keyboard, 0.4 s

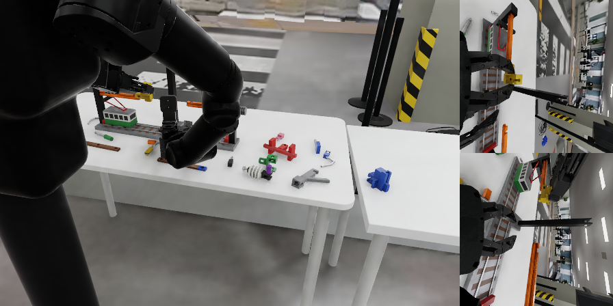R -183 497 1070, -5 18 98, 100 1 5, 37. L -296 386 1100, 26 50 83, 96 -1 -29, 28. Camera 559, 0 50 86, 100 -1 0

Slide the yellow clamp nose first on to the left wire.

L> a8 w2 x28
